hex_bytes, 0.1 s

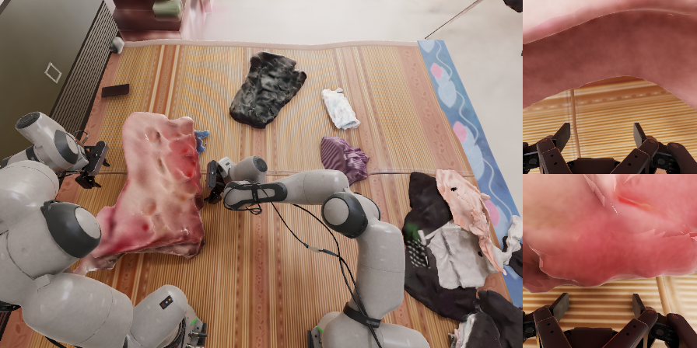R -231 1119 464, -69 72 -1, -1 -1 100, 89. L -606 959 456, 10 99 -2, -11 -1 -99, 89. Camera 1134, 1 90 44, 100 -2 0

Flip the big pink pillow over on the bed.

7F67F97F280081880501886880077B7F77B97EB00B
